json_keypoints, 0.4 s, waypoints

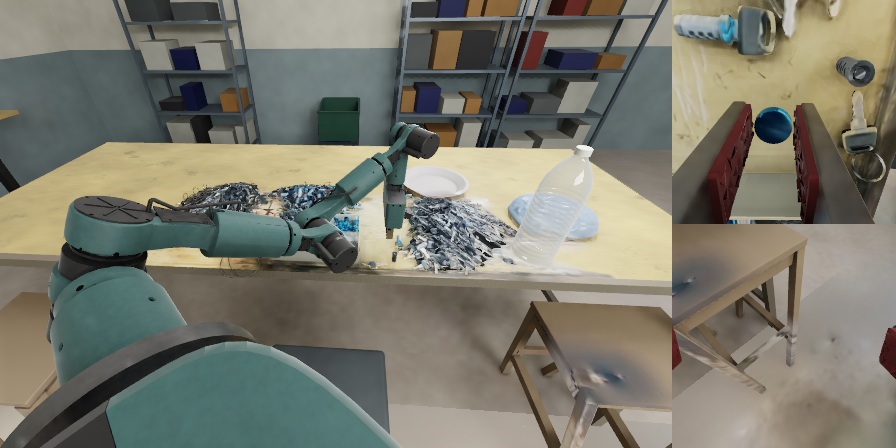R 662 -409 -67, 81 -1 -58, -3 -100 -2, 86. L 641 411 68, 1 0 -100, -76 -66 -1, 17. Base. Head 47 36. Camera 88 43 574, 55 59 -59, 72 -69 -1
{"right": {"points": [564.1, -407.5, 3.3, 663.2, -356.2, -65.6, 659.9, -462.1, -67.8]}, "left": {"points": [639.5, 410.7, 188.5, 626.6, 398.6, 68.4, 654.4, 422.7, 68.6]}, "base": [0.0, 0.0, 0.000], "head": [0.821, 0.626]}

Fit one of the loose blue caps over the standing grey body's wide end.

{"right": {"points": [564.3, -407.3, 3.5, 663.5, -356.1, -65.4, 660.0, -462.0, -67.6]}, "left": {"points": [627.8, 386.8, 211.6, 616.6, 376.5, 91.5, 640.1, 396.4, 91.6]}, "base": [0.0, 0.0, -0.001]}
